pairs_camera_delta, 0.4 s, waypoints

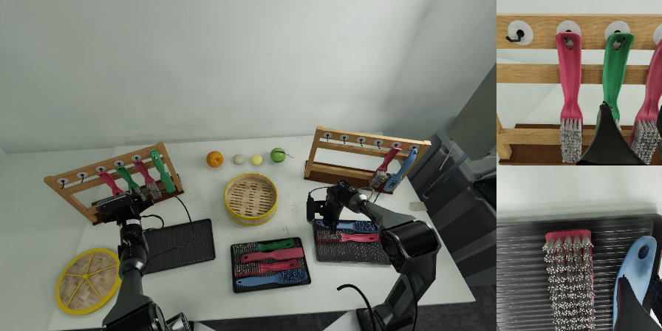R 300 214 946, 8 59 80, 9 -81 58, 18. L -392 92 796, -43 -59 69, 90 -33 27, 39. Camera 926, -2 -62 -79

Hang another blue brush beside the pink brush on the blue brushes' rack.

R: position x=+4 y=+1 z=+6 rotation rx=-1.4 ry=+0.5 rz=-1.0 grip=+20 | L: position x=+0 y=+0 z=+0 rotation rx=-0.1 ry=+0.0 rz=-0.1 grip=+1
